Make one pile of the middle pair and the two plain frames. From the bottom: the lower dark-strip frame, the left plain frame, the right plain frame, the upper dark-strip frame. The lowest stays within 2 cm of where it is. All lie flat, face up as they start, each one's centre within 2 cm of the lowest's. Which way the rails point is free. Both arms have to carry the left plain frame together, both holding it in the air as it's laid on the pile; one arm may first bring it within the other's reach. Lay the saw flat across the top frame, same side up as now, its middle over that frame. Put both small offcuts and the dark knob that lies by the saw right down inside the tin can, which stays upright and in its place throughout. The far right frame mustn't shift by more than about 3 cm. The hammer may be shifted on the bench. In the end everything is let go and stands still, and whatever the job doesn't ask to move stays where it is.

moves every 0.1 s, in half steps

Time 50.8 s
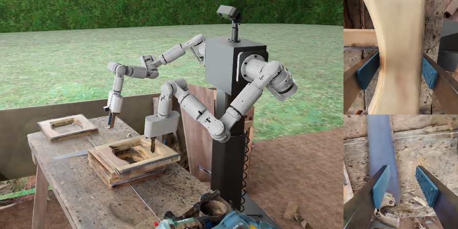C520 R413702755479597489461503592039e472638815 L485691653487596523585499552055e546643602

R471514621504510495500e503508567 L464496587498500499490
R473514620504510495500 L464498587
R473514620503510497500 L465498590
R471514619503510497500 L465498590
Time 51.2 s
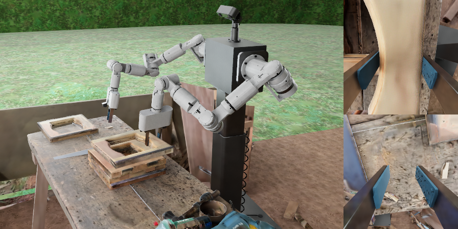C520 R407704781481598493468501595039e473638829 L477691672487597522585499552055e538638618

R471512619502510494500 L466498588
R472512618502510494500 L470500576
R475512614504508495500 L474502565
R482524585501506496500 L486512539
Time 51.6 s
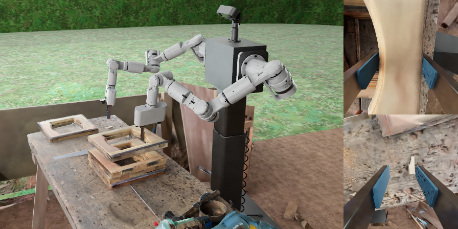C520 R401708806485599495474500597039e474636838 L471692687487597522585499552055e534633631

R487538559501506498500 L495518515
R493536530 L499514504
R499530508
R503518499 Le497492497
